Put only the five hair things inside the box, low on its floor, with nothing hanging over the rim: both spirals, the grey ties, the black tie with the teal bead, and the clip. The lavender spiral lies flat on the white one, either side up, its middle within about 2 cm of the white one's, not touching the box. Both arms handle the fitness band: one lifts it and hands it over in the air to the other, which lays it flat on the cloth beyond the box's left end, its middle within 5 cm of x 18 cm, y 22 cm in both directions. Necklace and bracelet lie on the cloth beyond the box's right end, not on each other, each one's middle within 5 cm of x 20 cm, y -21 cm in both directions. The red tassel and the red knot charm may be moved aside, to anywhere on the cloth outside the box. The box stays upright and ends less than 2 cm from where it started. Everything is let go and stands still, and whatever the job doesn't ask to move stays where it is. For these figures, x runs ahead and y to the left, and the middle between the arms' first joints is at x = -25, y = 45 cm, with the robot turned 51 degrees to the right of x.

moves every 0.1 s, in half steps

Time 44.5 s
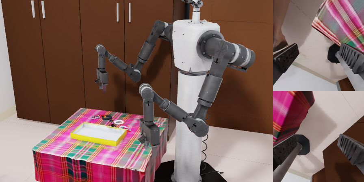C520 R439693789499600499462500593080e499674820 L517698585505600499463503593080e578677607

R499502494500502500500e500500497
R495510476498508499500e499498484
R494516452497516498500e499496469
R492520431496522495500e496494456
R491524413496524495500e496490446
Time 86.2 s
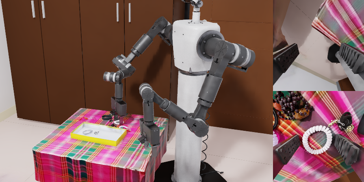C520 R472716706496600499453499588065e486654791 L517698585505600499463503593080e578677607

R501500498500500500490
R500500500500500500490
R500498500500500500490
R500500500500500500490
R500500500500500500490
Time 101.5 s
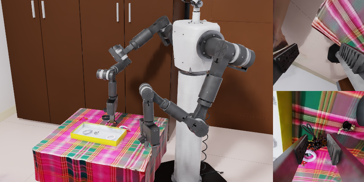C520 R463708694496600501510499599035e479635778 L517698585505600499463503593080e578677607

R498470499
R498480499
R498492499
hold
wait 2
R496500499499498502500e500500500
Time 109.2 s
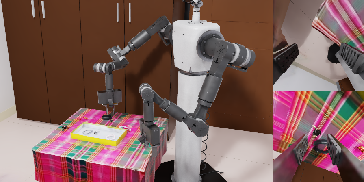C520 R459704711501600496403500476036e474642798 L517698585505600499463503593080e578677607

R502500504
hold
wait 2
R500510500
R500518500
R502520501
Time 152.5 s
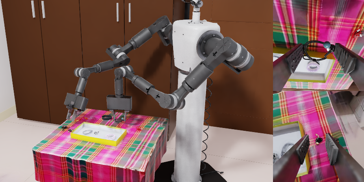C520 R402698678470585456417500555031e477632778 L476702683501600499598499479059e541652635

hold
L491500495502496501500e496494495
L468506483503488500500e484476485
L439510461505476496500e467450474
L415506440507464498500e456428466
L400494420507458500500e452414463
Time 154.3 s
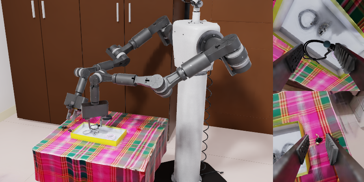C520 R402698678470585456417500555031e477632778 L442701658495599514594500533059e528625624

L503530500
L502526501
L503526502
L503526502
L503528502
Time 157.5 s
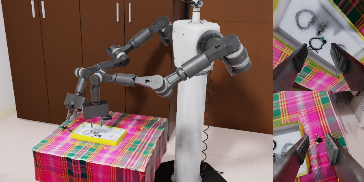C520 R402698678470585456417500555031e477632778 L443700659497599513595499532043e528625624

L500500500502500501490
L500500500500500500490
L501500498500500500490
L499498502500500500490
L500500500500500500490
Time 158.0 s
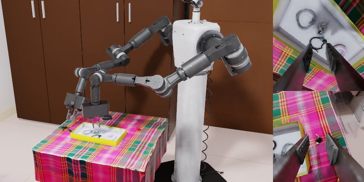C520 R402698678470585456417500555031e477632778 L443700658497599513594499533026e528625623

L499500502500500500492
L501500498
L500500500
hold
hold
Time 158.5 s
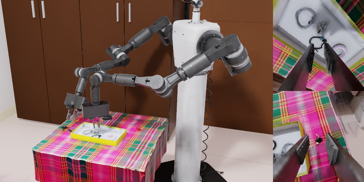C520 R402698678470585456417500555031e477631778 L443700658497599513594499533019e528625623

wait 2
R500486500
R498474499
R498472499
R500472500
R500472500
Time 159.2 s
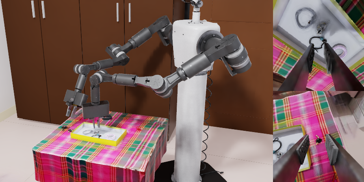C520 R402692677470585456417500556031e475630779 L443700658497599513594498533019e528625623

R497472500
R497482500
R498482499
R500476500
R500472500
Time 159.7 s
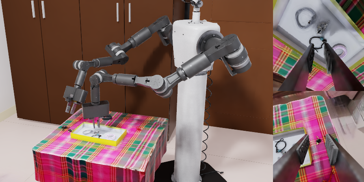C520 R402686677470585456417500556031e474628779 L443700658497599513594498533019e528625623

R499472502
R498472499
R498472499
R500482500
R500494500
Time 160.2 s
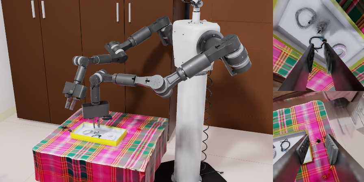C520 R402680677470585456417500556031e473627780 L443700658497599513594498533019e528625623

hold
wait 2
R500504503e500500500
R505514509503504500500e503508502
R514526518507508500500e507522508
R523538525510510500500e510534513
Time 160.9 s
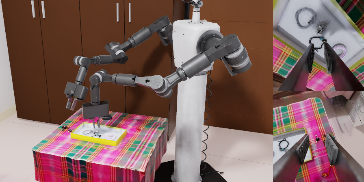C520 R403683680468586460420497559031e474630781 L443700658497599513594498533019e528625623

R531546532510514503500e513544520
R539552538512516504500e515554527
R546558545511518506500e520560530
R552556547510522507500e525566537
R558554552508524509500e529568538
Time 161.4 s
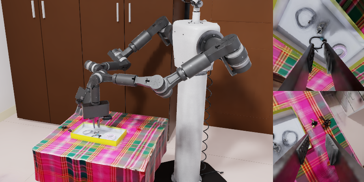C520 R414696692456587476434487574031e479644788 L443700658497599513594498533019e528625623

R567548551503524512500e533568543
R572542550499524514500e536568545
R575534550495526514500e540566543
R579524548490526513500e543562543
R583516546489524511500e543556543
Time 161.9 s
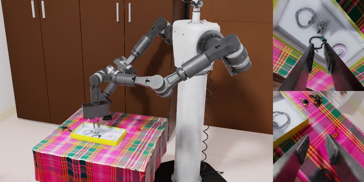C520 R432703705440579486458484589031e489660799 L443700658497599513594498533019e528625623

R583510543486522512500e542550540
R578502540483520512500e542546540
R572498538483518509500e538538536
R564496532482516507500e532532530
R552496527486514505500e529524525
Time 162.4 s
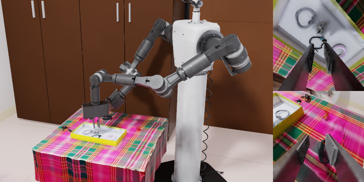C520 R450702715430570486477496597031e498670809 L443700658497599513594498533019e528625623

R538496519490510503500e522518517
R523498510493504502500e511510511
R509500505e505504506
hold
hold
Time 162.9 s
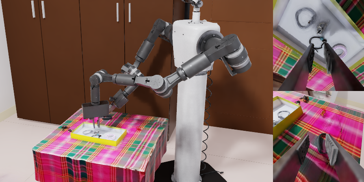C520 R455701717429569486480500598031e501672811 L443700658497599513594498533019e528625623

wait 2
R496512499
R491522498
R490526500
R490526500
R490528500
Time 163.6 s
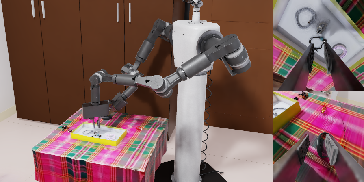C520 R452707717429569486480500598031e501673812 L443700658497599513594498533019e528625623

R493520500e490494503
R493518500e489492501
R488520499
R492518501
R494514501
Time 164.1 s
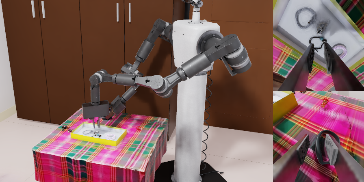C520 R451712717429569486480500598031e501673813 L443700658497599513594498533019e528625623

R496514499
R497512500
R497508500
R497504500500500500495
R500502500500500500495
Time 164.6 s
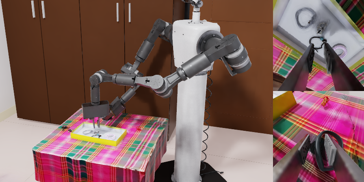C520 R449714717429569486480500598027e501673813 L443700658497599513594498533019e528625623

hold
hold
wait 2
R500500500500500500495
R500500500500500500495
R500500500500500500490
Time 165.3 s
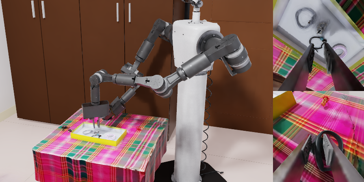C520 R449714717429569486480500598019e501673813 L443700658497599513594498533019e528625623

R500500500500500500490
R500500500500500500492
R500500500500500500493
R500500500500500500495
R500500500500500500495
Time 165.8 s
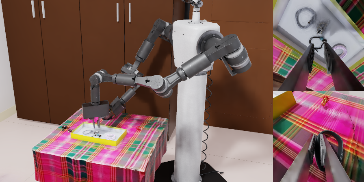C520 R449714717429569486480500598010e501673813 L443700658497599513594498533019e528625623

R500500500500500500495
R500500500500500500505
R500488500
R500476500
R498470499
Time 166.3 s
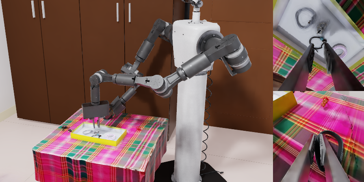C520 R450712717429569486480500598009e500672812 L443700658497599513594498533019e528625623

R498470499
R498470499
R498474499e481486495
R498486499e484488498
R497494500
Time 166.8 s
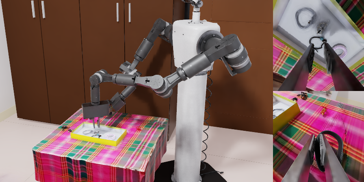C520 R450706717429569486480500598009e497670812 L443700658497599513594498533019e528625623

hold
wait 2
R504500495501498498500e500500497
R516500482504488495500e499498494
R532498464506476495500e498498493
R545496451508466493500e497496490
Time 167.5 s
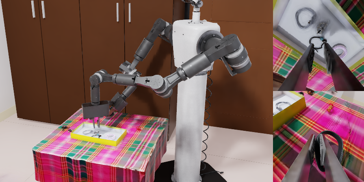C520 R455707712434572480468496595009e497670811 L443700658497599513594499533019e528625623

R562492439509456492500e497496488
R574488433508450493500e498496486
R585482429506446495500e497494485
R592476430506442495500e496494482
R596470430504438498500e496494482
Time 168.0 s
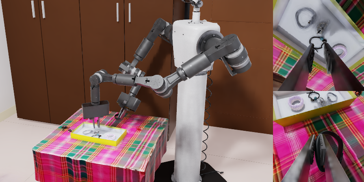C520 R477703694456578457424493565009e496668807 L443700658497599513594499533019e528625623

R599466437500440500500e497494485
R597464446499444502500e497494485
R591462454498448503500e497494485
R579462463495454504500e497494488
R568468471495462504500e497496490
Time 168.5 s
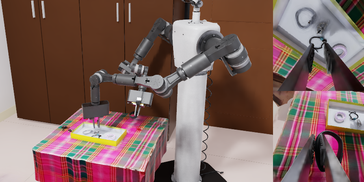C520 R502694681481577439402492520009e495667804 L443700658497599513594499533019e528625623

R549476482498472503500e499496492
R529486489498486503500e499498494
R509494495e498500499
hold
hold
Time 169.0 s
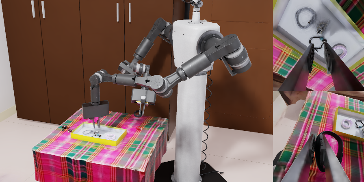C520 R507691679486576436401491510009e495667803 L443700658497599513594499533019e528625623

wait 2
L506500505503502500500e505510491
L521504519511510499500e511524479
L542508535522518497500e522542464
L563508543534526496500e532556452
L580502547541532496500e544566443
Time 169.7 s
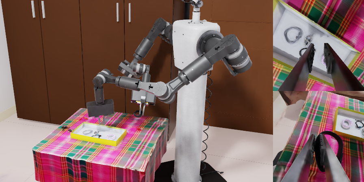C520 R507691679486576436401491510009e495667803 L453699668502594534599492514019e533634616

L595490543543536500500e554572436
L608476537545538504500e564574433
L613466527545538507500e569570437
L615458518543538510500e571564441
L611456510537534511500e567554448
